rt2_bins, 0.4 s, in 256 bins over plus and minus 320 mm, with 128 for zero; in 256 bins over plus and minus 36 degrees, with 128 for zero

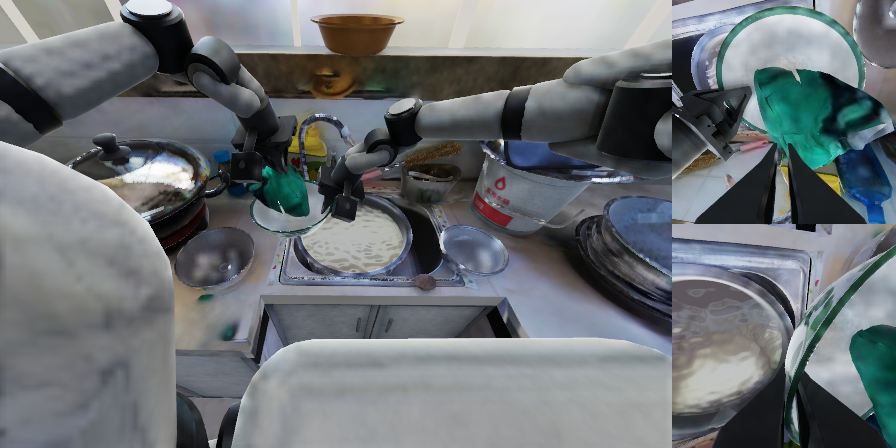R 475 78 158, -1 43 -90, 0 90 43, 7. L 473 161 273, 21 -17 -96, 18 97 -14, 9. Base. Camera 64 60 533, 70 -1 -72, -1 -100 1

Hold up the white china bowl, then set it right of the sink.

0 128 128 128 128 128 128 255 128 129 128 128 128 129 255 128 128 128
